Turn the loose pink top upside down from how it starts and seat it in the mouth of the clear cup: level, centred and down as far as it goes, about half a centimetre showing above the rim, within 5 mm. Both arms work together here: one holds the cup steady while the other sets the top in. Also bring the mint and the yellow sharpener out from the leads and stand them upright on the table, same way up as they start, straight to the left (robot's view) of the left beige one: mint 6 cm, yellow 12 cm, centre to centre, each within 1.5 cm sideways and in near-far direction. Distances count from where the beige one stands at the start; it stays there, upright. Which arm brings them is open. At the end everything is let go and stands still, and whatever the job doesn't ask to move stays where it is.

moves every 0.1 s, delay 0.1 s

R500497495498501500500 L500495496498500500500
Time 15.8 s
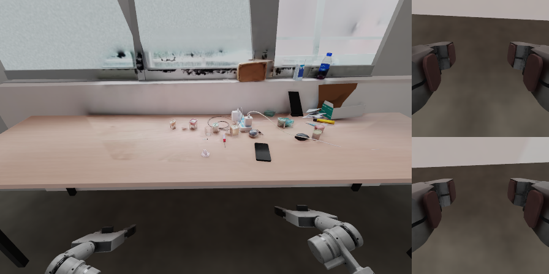C532 R605710415500569572600504496101e613650255 L393729401500570571600498502102e388652240 E500532

R499495490496502500500 L500490493496501501500
R498493489497503501500e516496505 L501486494496502501500
R497493489497503501500e522495505 L500486495496502501500
R501493489496501499500 L500486494496501500500
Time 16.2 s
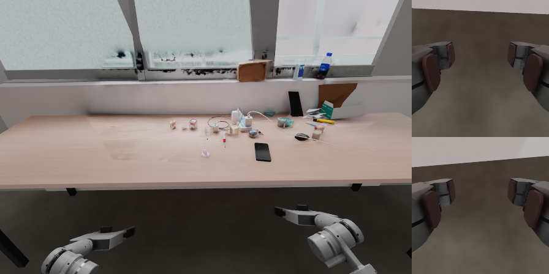C532 R605708410502573568600504492101e615649256 L394726397501575566600499501102e386652242 E500532

R500492490496502500500 L500486494497501500500
R499492490497503500500 L500486494497501501500
R498493489497502500500e509496508 L500487493496501501500
R498493489496502500500e512495510 L501486494496502501500
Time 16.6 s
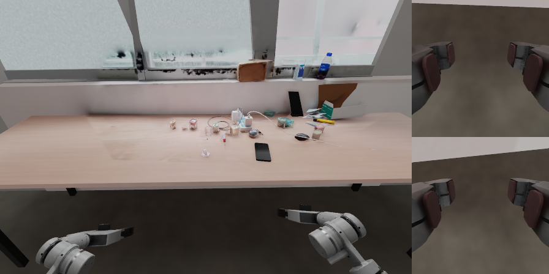C532 R604705406504577564599505489101e618648259 L394721393501579561600499500102e383652246 E500532

R501493489496502500500 L500486495496502501500
R500492490496503501500 L500486494496501501500
R499493489496503500500 L500486494496501501500
R498492490497502500500 L500487494496501500500
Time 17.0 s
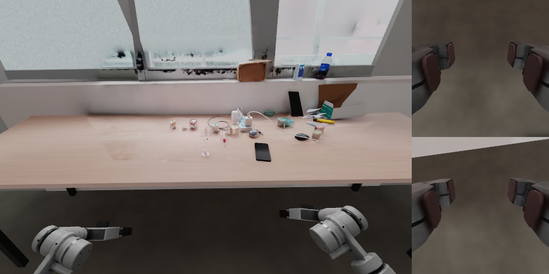C532 R606702401506581559599504484101e619647263 L395716390502583555600499498102e386651251 E500532

R498493489497502501500 L499486495496501500500
R499493489496503501500 L499486494496501501500e584501516
R498493490496503500500 L504486495497500499500e583495519
R498492491497503500500 L505487494496500498500
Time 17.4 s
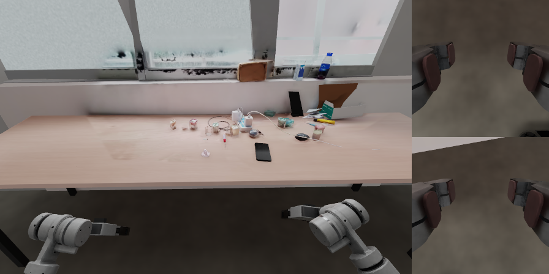C532 R606699396508584554598503480101e617646266 L395712386503587550600500495102e402650258 E500532

R498492490497503500500 L502487494496500500500
R498492489496502501500 L500486495497501501500e528489520
R499492490496502501500 L501486494497501500500
R500492490497503500500 L501486495496500500500e508492519
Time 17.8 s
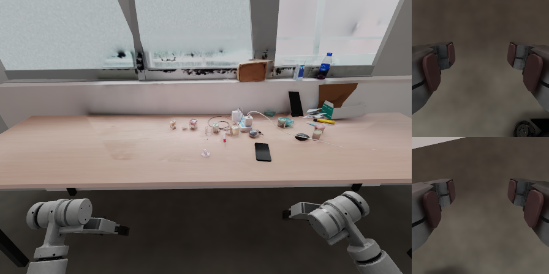C532 R606695391509587549597503477101e615645270 L395707383503590544600500494102e416646266 E500532

R499492490497503500500 L501486495496500500500e494496517
R498492490496503501500 L497486495496501501500
R498492491496503501500 L499487495497501501500
R498491492497503500500 L499486497497501501500
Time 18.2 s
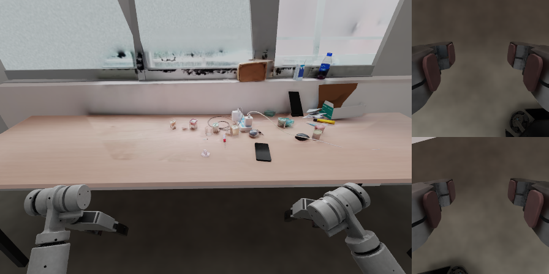C532 R606692387511589544596502472101e612643275 L396701380503592538600500493102e418643273 E500532

R498490493497503500500 L500486497497501500500e491496514
R498490493497503501500 L499485498498502501500e489497513
R498489493498503501500 L498486497498502501500
R499490492498503500500 L499485497498501501500
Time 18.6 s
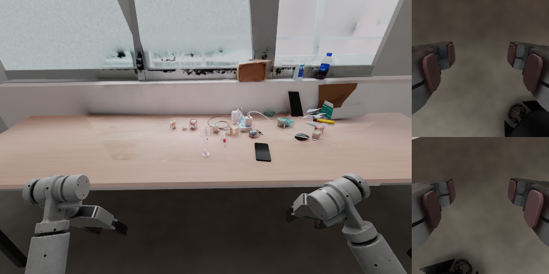C532 R605688383512591540595502468101e609641280 L397696378504594534600499491102e416641279 E500532

R498490493497504500500 L499485498498501501500
R498490493497504501500e487494513 L500485498497502501500e483497513
R498491495498503501500 L499488498e479499511
R497491496498503501500 L496488500499501501500
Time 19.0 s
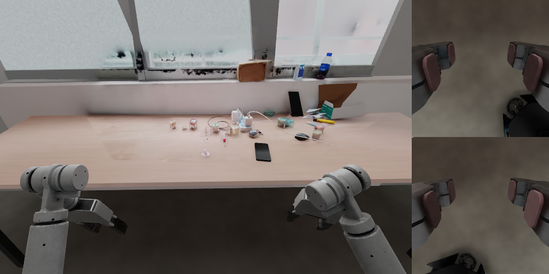C532 R605684380512592536593502463101e606639284 L398691376504595530599499489102e414638284 E500532

R498489497498503501500 L500486500499501500500
R498488497498504501500 L500484501499502501500
R498488497498504500500 L500485500e490495511
R497487498498504500500 L500485501500502501500e487496510
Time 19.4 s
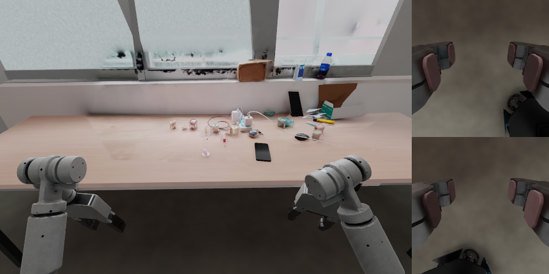C532 R604680379513594532591502458101e603636288 L398686376505596528599499487102e412636288 E500532

R497487497498504501500 L499485500499502501500
R497487497499504501500 L501485500499502501500
R498488498499504501500 L500486501e488495510
R498489498498504501500 L500486501500502500500e486495510
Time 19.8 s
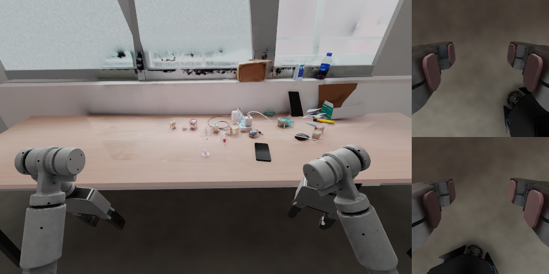C532 R603674377513595529588502452101e600632294 L400679375505596527599499484102e410633293 E500532

R498487499499504500500 L499486501e488493511
R497486499499504500500e502489513 L500485502499501501500
R497487499499504501500e503489513 L501485502499502501500e490492512
R500486500499504501500 L501485502e488493511
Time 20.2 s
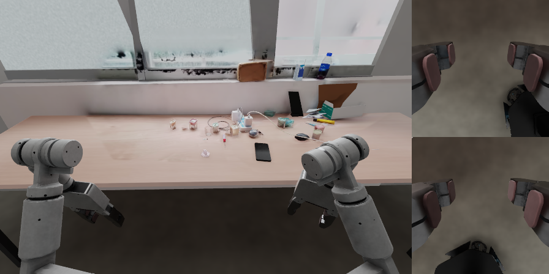C532 R601669376513595527585503448101e599629298 L401674375506597525598499481102e408630297 E500532

R498486499498505501500 L498486501500502501500
R497486499499505500500 L500485501
R497487499499504500500 L500485502500502501500
R498487499499504501500e502488511 L501485502
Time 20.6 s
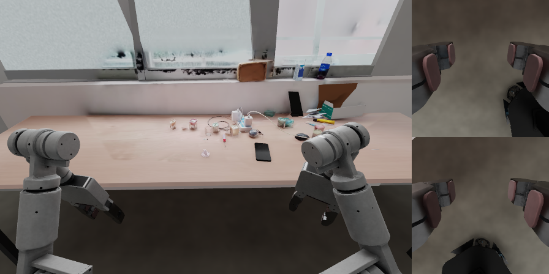C532 R601664376514596524582502442101e597624303 L401668375506597525598499479102e406627301 E500532

R498487499499504501500e504487512 L500485501499502500500
R499486499499504500500 L500485501
R498486499498505500500 L500485502500501501500
R498487499498505501500 L501485502500502501500
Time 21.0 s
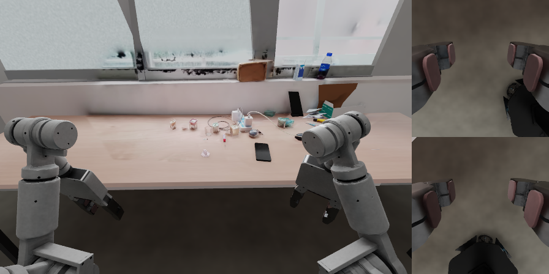C532 R601658375514597521578502437101e597619307 L402662375507597523597499476102e406622305 E500532

R498487499499504501500 L501485501e494490510
R498486499499504501500 L501485501500502501500e494490510
R498487498499504500500e503487510 L500486501
R498487499499504500500e504487510 L501486502499502500500
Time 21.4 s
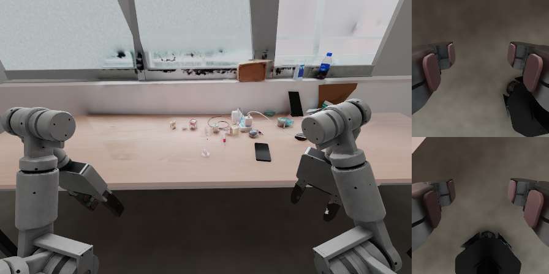C532 R598652374513598518573502432101e595613312 L403656375507597522596500473102e405618309 E500532

R500487500499505500500 L502486501
R499487500499505501500 L501485501500501501500
R498487500499504501500 L501486501500501501500
R498487500499505501500 L502486502500502500500
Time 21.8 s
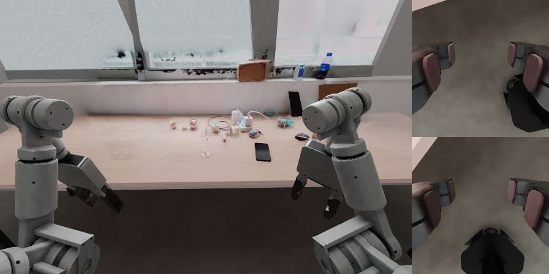C532 R599647374513598515568502427101e595608315 L404650376507598521595500470102e406613313 E500532

R498487499499505501500 L502485502
R498487499499504500500e504486508 L502485501499501501500
R498487500499504500500e505486508 L502486501
R500488501499504500500 L502487502500501501500e495490507
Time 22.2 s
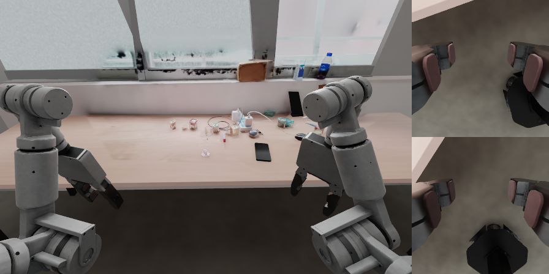C532 R597642374513598513564502423101e594603318 L406644376507598519595499468102e406608316 E500532

R499488501499505501500 L503487502e495490506
R498488501499505501500 L502486502500501500500
R497488501499505500500 L504486502500502500500
R498488501499505500500 L504487502
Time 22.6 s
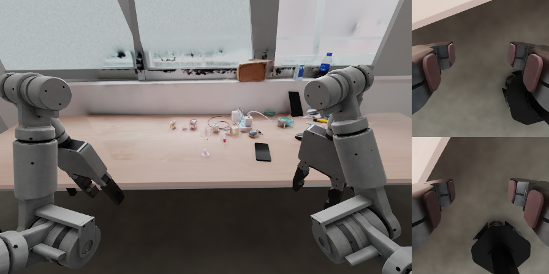C532 R597637374512599510558501419101e594597321 L408639376508598519594499466102e406603318 E500532

R498488501500505501500e507485503 L505487501
R498487501500505501500e509483502 L505485501499501501500
R501487501499504500500 L504486501e495484501
R499488502499504500500 L504487502e494486500
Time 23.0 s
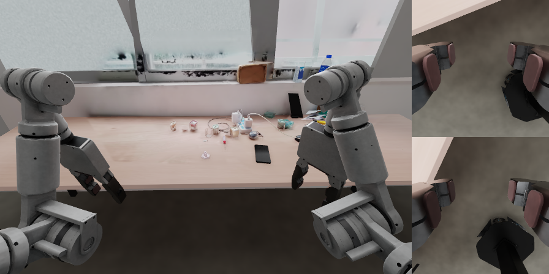C532 R595636371511599509553502415101e595596318 L412637373508598518593499464102e407602316 E500532

R498488502500505500500 L504487502
R498488502500505501500 L505487501500501500500
R498488502499504501500e506483501 L506487501
R498488502499504500500e507482501 L506487501
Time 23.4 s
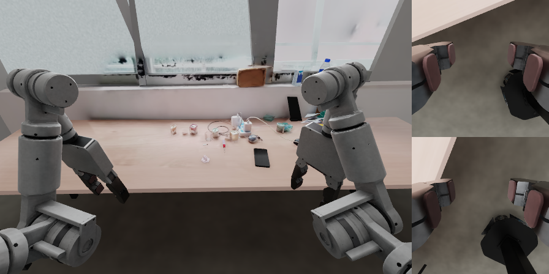C532 R592638376510599507548502412101e594595322 L412638377508598518593499464102e406602319 E500532

R500488502500505500500 L506486502
R499488502500505501500 L506486502500501501500e494485501
R499488502499505500500 L506487502e491485500
R498488502499505500500 L504487502
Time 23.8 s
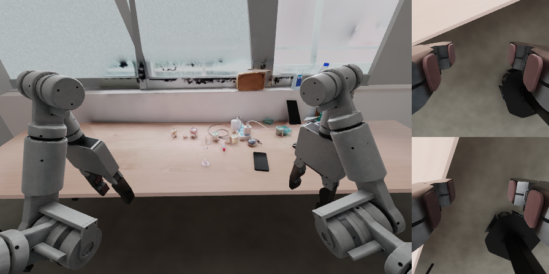C532 R590643379509599507543502410101e593599324 L414643378508598518593499464102e404606319 E500532

R498488501499505501500 L505487501
R499488502500504501500e506484501 L506487501500501500500
R499488502500504500500e507483501 L506487501
R500489502499505500500 L506487502e493484501
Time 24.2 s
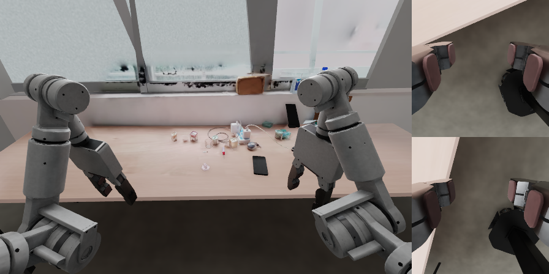C532 R594644379508600505534502406101e598598323 L422643380508598518592499461102e408606321 E500532

R498488502499505500500 L506486502e492483501
R499488502500505500500 L504487502499501501500
R499488502500505501500 L506487502
R498489502499505501500 L506487502
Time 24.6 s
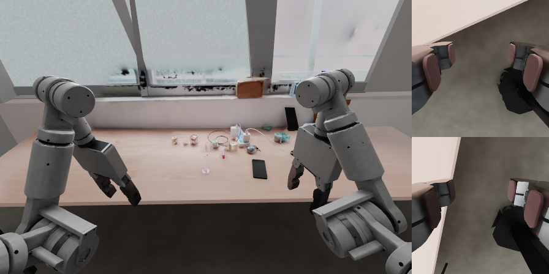C531 R592642378507600504528502404101e597593322 L424641379508598516592499460102e406602320 E500532

R498488502499504500500 L506486501
R498488502500504500500e506483501 L506486501e492484501
R498488502500505501500e507483501 L506487502e489484502
R500488502499505500500 L503487503500501501500
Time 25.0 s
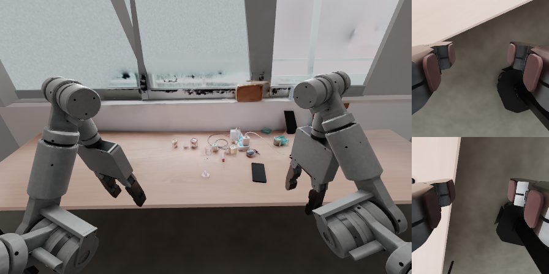C532 R588651376506600503523502403101e595600319 L425649375508598516592499461102e404609315 E500532

R499488502499505500500 L505487502
R499488502500505500500 L506487501
R499488502500505500500 L506488501
R498488502500504501500 L506487502500501501500e493483501
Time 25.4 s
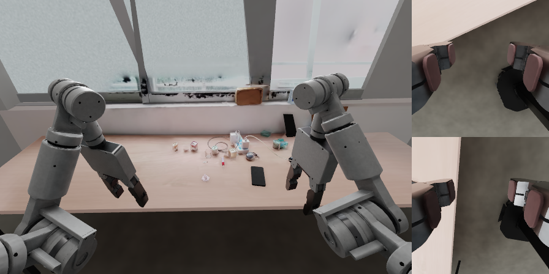C532 R589649380505600502515501401101e597596322 L429646379508598516592499460102e404605318 E500532

R498488502499504501500e505482500 L506486502e490481502
R498489502499505500500e505482501 L504487502
R500488502499505500500 L505487502
R499488502500505501500 L506487502
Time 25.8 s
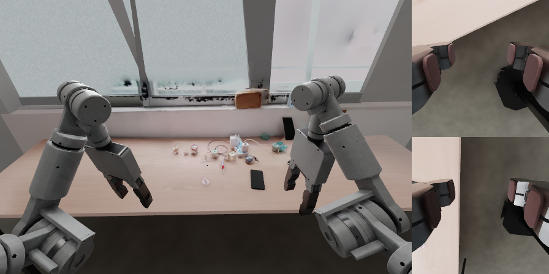C532 R590653376504600501508501400101e600598317 L435650376508598516591499458102e405607315 E500532

R499488501500505500500 L506487501500501500500
R498489502499505500500 L506487502e493481502
R499488502499505501500 L506486502e492479502
R500493501 L501492502
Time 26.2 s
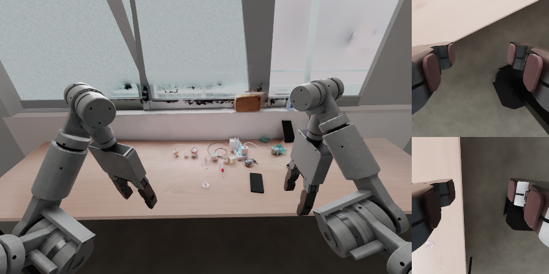C532 R587653381502600500501500400101e597598321 L436649380509598515590499457102e403606319 E500532

R500498500 L499497501
L498500501
hold
L498500501
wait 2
B505500499
B510499499
B515499500
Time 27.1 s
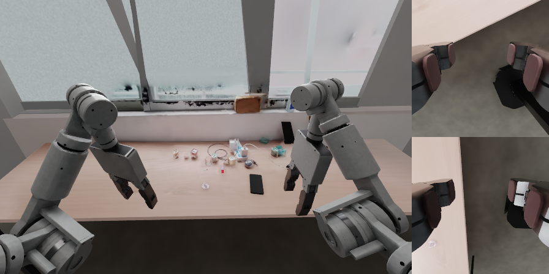C532 R587653376502600500500500400101e597596316 L436649374508598516591499458102e402605313 E500532

B518499500
B520499500
B520498500
B520498500
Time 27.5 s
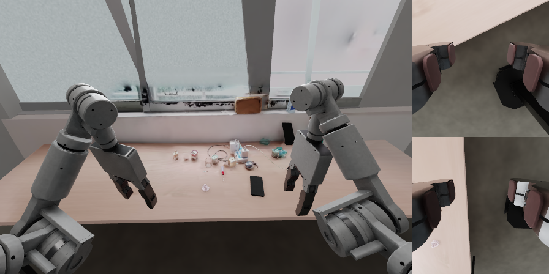C533 R586659381502600500500500400101e596602320 L435655379508598516591499458102e401611318 E500532

B520498500
B520497500
B520497500
B520497500
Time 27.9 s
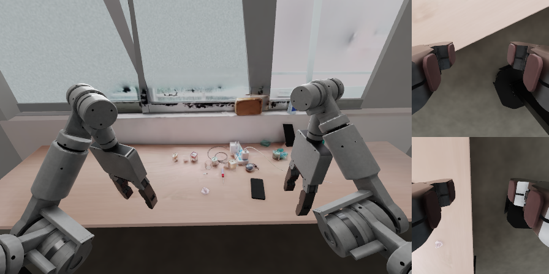C532 R588655384502600500500500400101e599598323 L438651381508598516591499458102e403607320 E500532

B520497500
B520498500
B520498500
B520498500
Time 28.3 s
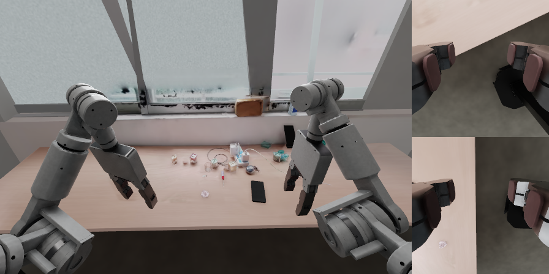C532 R587656380502600500500500400101e598600319 L437653378508598516590499457102e402608317 E500532

B520497500
B520497500
B520497500
B520497500
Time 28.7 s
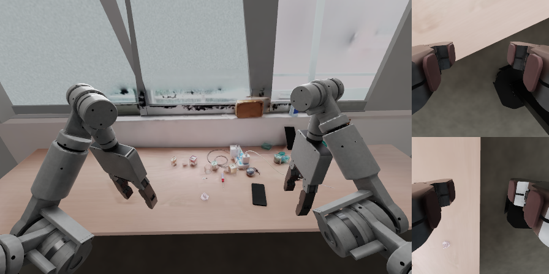C532 R591654378502600500501500400101e602598318 L441651375508598516591499458102e407606314 E500532

B520497500
B520497500
B520497500
B520498500
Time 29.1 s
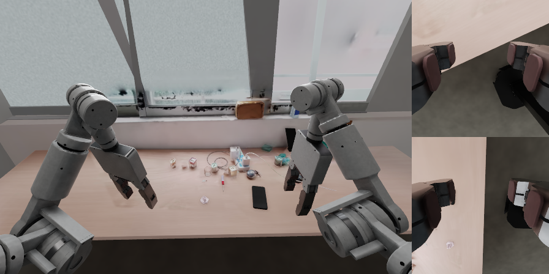C532 R587654382502600500501500400101e598597322 L436650379508598516591499458102e402606318 E500532

B520498500
B520498500
B521497500
B521497500
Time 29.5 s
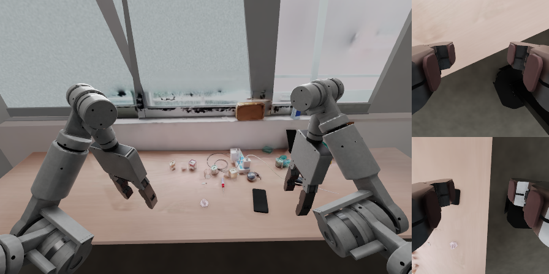C532 R587656383502600500501500400101e598599323 L436652380508598516591499458102e403608318 E500532

B521497500
B520497500
B520497500
B520497500
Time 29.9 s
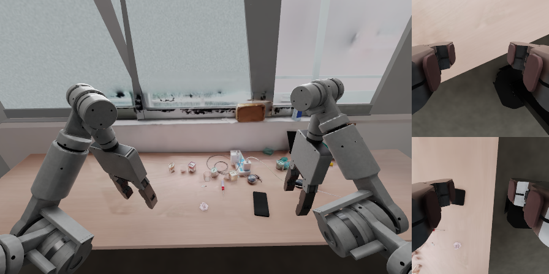C531 R588654384502600500501500400101e599597324 L437650381508598516591499458102e403606320 E500532

B520498500
B520498500
B520498500
B520497500
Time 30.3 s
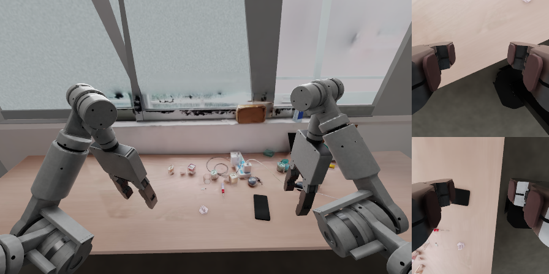C532 R591655384502600500501500400101e602598324 L440651381508598516591499458102e406607320 E500532

B520497500
B520497500
B520497500
B520497500
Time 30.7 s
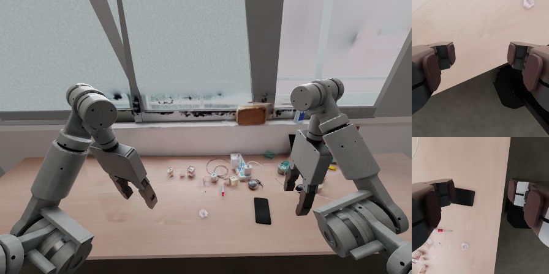C531 R586654382502600500500500400101e596597322 L435650381508598515590499457102e401606320 E500532

B520497500
B520498500
B520498500
B520498500
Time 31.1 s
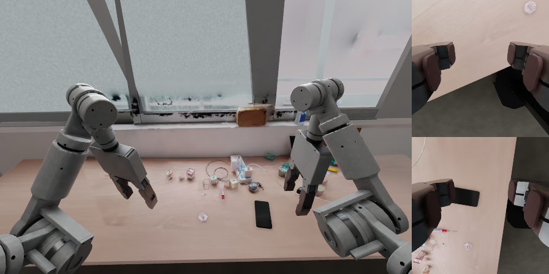C533 R587658381502600500501500400101e598602320 L436655378508598516591499458102e403610317 E500532

B520497500
B520497500
B520497500
B520497500
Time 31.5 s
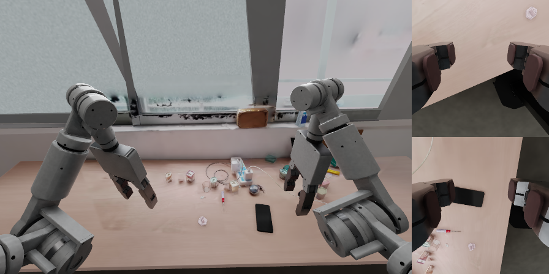C532 R587654380502600500500500400101e597598320 L436651378508598516591499458102e402606317 E500532

B520497500
B520497500
B520498500
B521498500
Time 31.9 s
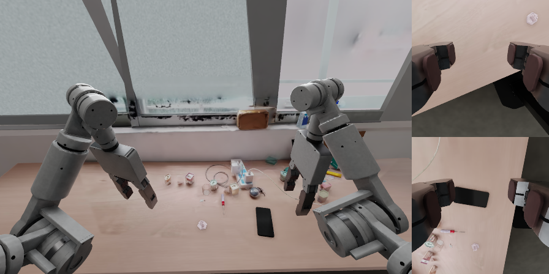C532 R590655385502600500500500400101e601599324 L439652383508598516591499458102e405607322 E500532

B521498500
B521497500
B520497500
B520497500
